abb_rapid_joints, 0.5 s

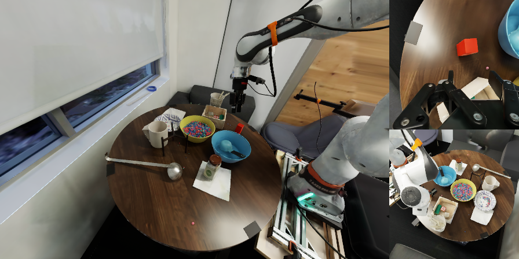R joints -2 2 -14 -122 12 103 -13, 438 -78 108, -31 30 -90, 20 95 25, 61. Camera 312 572 468, 38 -66 -65, -81 -57 12
MoveAbsJ [-2.5,2.3,-14.3,-122.2,12.5,103.1,-13.4], vmax, fine, tool0;
g_MoveTo 60.6;

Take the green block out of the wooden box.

MoveAbsJ [0.6,-9.3,-9.9,-135.5,-2.6,122.1,-18.3], vmax, fine, tool0;
g_MoveTo 65.2;
